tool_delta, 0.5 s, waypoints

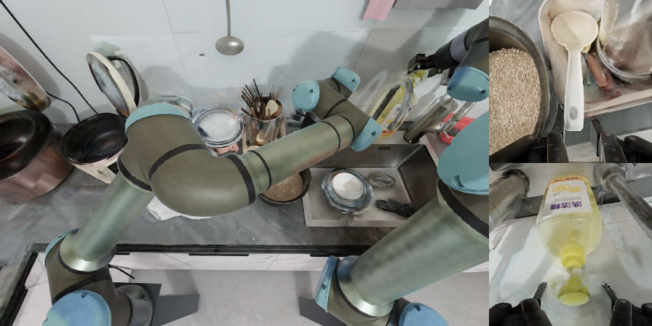R 582 470 632, 11 82 57, -98 0 19, 62. L 177 679 458, -30 95 -12, 25 20 95, 31. Camera 943, -2 86 51, 100 2 0

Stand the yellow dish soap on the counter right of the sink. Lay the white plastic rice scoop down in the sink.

R501500505500500501438 L512502496493498493469
